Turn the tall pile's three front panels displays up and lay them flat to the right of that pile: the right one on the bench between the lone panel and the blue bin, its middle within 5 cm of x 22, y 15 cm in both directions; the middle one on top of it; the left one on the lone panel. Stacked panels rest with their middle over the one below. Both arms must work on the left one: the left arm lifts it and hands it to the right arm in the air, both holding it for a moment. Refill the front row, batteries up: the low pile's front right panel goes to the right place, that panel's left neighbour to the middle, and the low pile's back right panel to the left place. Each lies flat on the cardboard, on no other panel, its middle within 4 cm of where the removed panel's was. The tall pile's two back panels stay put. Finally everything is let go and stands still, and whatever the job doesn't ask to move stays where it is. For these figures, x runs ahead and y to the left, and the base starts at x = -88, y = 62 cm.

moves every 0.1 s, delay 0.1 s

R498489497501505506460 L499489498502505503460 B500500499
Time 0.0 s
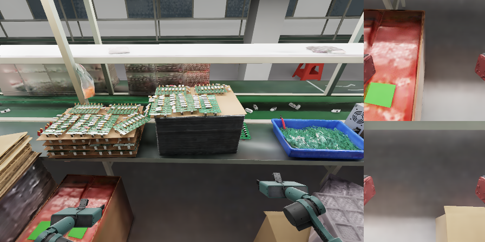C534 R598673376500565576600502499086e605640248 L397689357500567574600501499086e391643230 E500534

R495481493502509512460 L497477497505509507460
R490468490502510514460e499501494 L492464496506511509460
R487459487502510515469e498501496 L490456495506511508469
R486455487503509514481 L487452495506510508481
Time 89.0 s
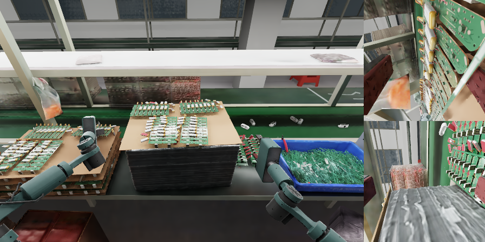C533 R581630398503522597499597478085e612633264 L386627426461540583499590456054e387606298 E500534

hold
hold
hold
L500500500500500500482
L500500500500500500482
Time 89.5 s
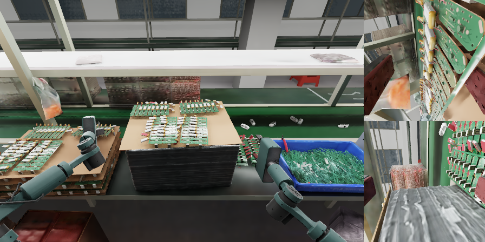C533 R581630398503522597499597478085e612633264 L386627426461540583499590456048e387606298 E500534

L500500500500500500491
hold
hold
hold
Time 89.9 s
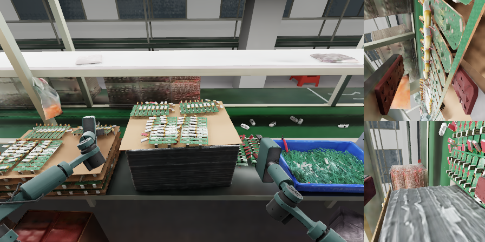C533 R581630398503522597499597478085e612633264 L386627426461540583499590456035e387606298 E500534

hold
L500500500500500500482
L500500500500500500482
L500500500500500500475
L500500500500500500480
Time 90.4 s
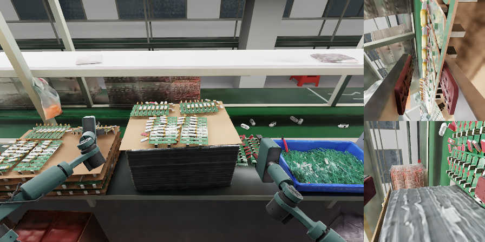C533 R581630398503522597499597478085e612633264 L386627426461540583499590456013e387606298 E500534

L500499500500500500494
hold
L501493500508499500500
L501486499516498500500
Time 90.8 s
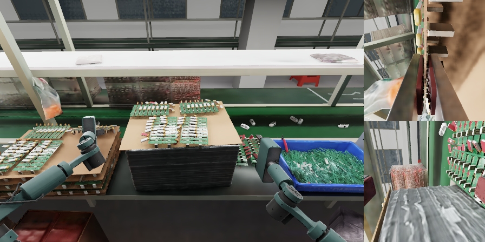C533 R581630398503522597499597478085e612633264 L386626426461538584500591458002e387606298 E500534

L501480497518498501499
L500474497518498501499
L500466498518499500499
L501461498518499500499
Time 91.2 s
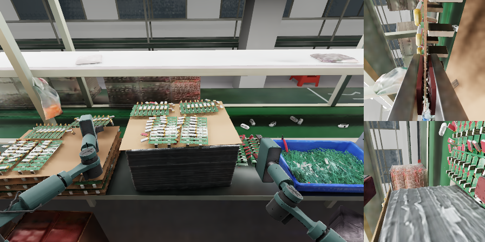C533 R581630398503522597499597478085e612633264 L387616425458515589501599484002e384609294 E500534

L507462496511507500499
L513466493503516501499
L515466489501519500499
L519464486501519500499
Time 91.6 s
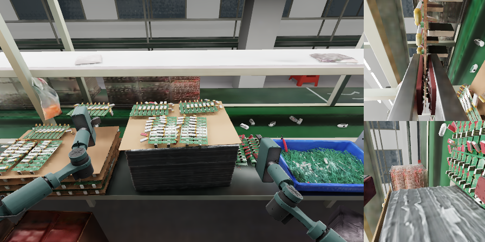C533 R581630398503522597499597478085e612633264 L391600423472503596500600497002e375609291 E500534

L522463485500519500499
L524463484500519500499
L525463484501518500499
L525463484501518500499
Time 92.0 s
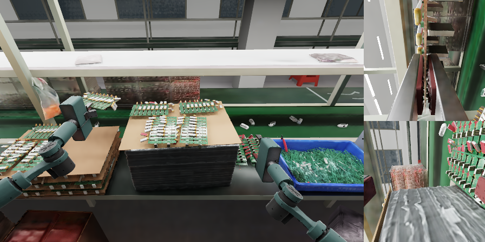C533 R581630398503522597499597478085e612633264 L402585416500503600499600497002e362605286 E500534

L526462483501519499499
L526462483501519499498
L526462484500519500499
L526462483500519500499
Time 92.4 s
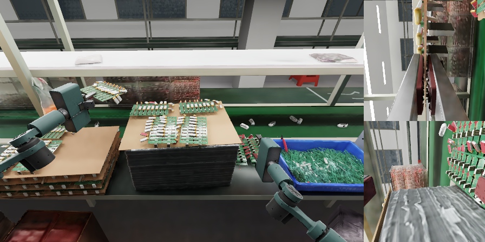C533 R581630398503522597499597478085e612633264 L414570409529502596499600498002e351593285 E500534

L521465485501518499499
L518471488501518499499
L509484494501511500499
L500491498
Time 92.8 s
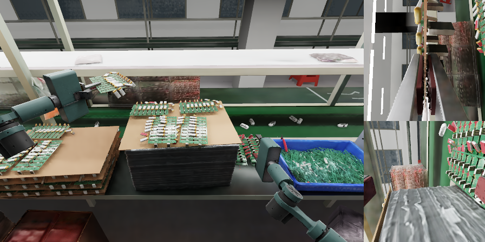C533 R581630398503522597499597478085e612633264 L423558404552501585499600499002e343577285 E500534

L500499500
hold
hold
hold
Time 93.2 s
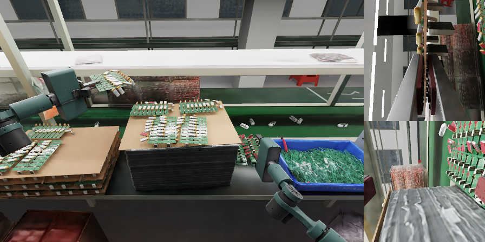C533 R581630398503522597499597478085e612633264 L423557403553501584499600500002e342575285 E500534

L500501501e500501500
L502503503501502499499e502503501
L505505505502504498498e504507503
L507509506503506498499e507510504
L510515506504508498499e508512505
L512521505504509498499e510515505
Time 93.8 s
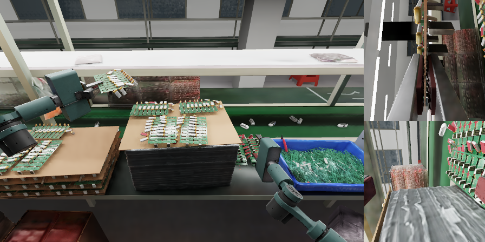C533 R581630398503522597499597478085e612633264 L425559405559496580501600504002e344578286 E500534

L514528502503511500499e512518505
L515536497502513501499e513519505
L516542492501513502499e513519504
L515546488499514501499e513519503
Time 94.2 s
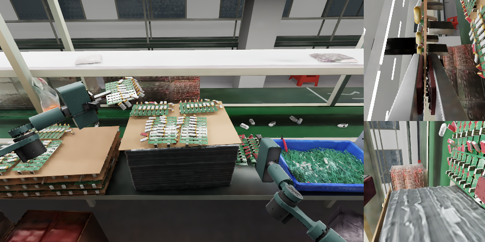C533 R581630398503522597499597478085e612633264 L431571405572492569503600508002e349584288 E500534

L514548485498514502499e513518503
L513549482497513502499e512517501
L511545481496512502499e511516501
L508539482496510502499e510513500
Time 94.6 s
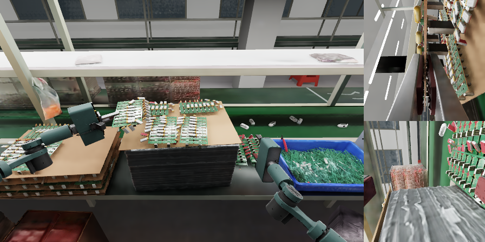C533 R581630398503522597499597478085e612633264 L436591398584497554501600504002e354592289 E500534

L506529485497508501499e507510500
L504518491498505500499e504506500
L502507496e502502500
hold
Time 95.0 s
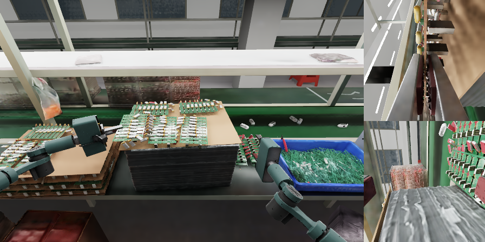C533 R581630398503522597499597478085e612633264 L438601393589500545500600500002e356595289 E500534

hold
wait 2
L497505501
L494511503
L493513503
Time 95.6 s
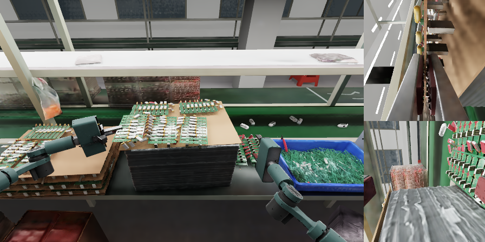C533 R581630398503522597499597478085e612633264 L437602394589499545500600501002e357596289 E500534

L495513502499500501499
L497508501
L499505500
L500505500
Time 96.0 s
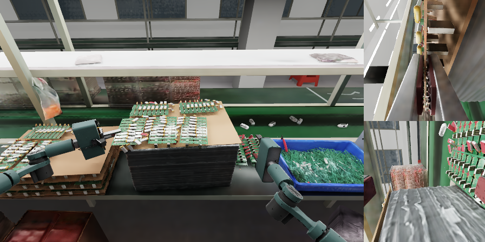C533 R581630398503522597499597478085e612633264 L435607394589501545499600500002e358597289 E500534

L500503500500500500522
L500499500500500500522
L500498500500500500512
hold
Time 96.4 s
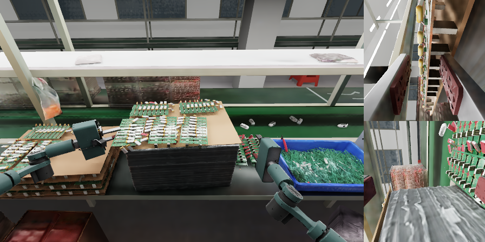C533 R581630398503522597499597478085e612633264 L435607394589500545500600500024e358597289 E500534

L495500497
L490500494
L487500494
L486501494
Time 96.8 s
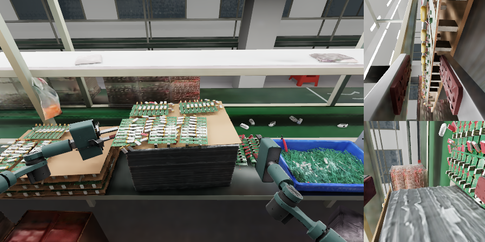C533 R581630398503522597499597478085e612633264 L433606393589500546500600500023e356596288 E500534

L487501494
L490500495
L493493496
L494487497
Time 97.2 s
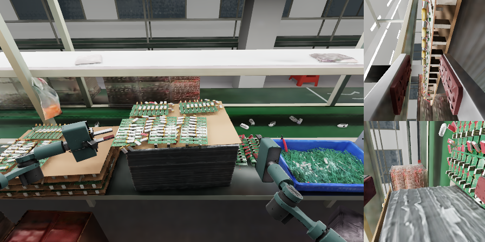C533 R581630398503522597499597478085e612633264 L428606391589500546500600500023e353596286 E500534

L492478496
L489470495
L484460493
L482454492
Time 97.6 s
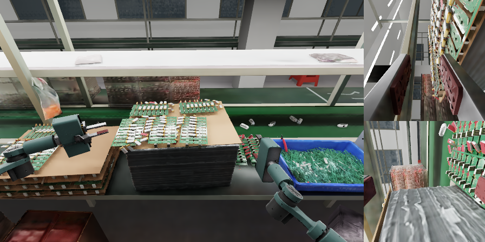C533 R581630398503522597499597478085e612633264 L424595388589500545500600499023e348591283 E500534

L483459493
L485465494
L492481496
L498495499
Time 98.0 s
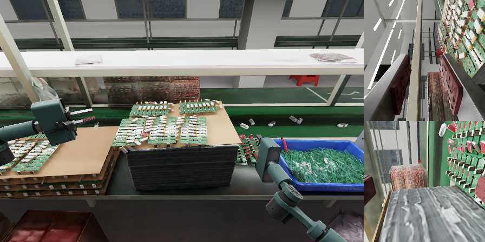C533 R581630398503522597499597478085e612633264 L418579386589500546500600500023e342584280 E500534

hold
hold
hold
hold
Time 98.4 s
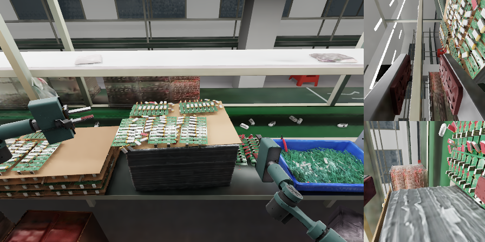C533 R581630398503522597499597478085e612633264 L418578386589500546500600500023e341583280 E500534

hold
hold
hold
hold
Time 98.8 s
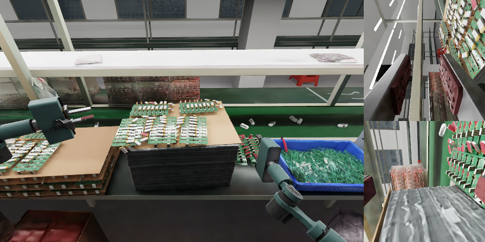C533 R581630398503522597499597478085e612633264 L418578386589500546500600500023e341583280 E500534

hold
hold
hold
hold
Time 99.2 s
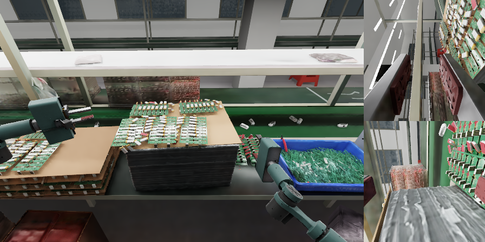C533 R581630398503522597499597478085e612633264 L418578386589500546500600500023e341583280 E500534

done
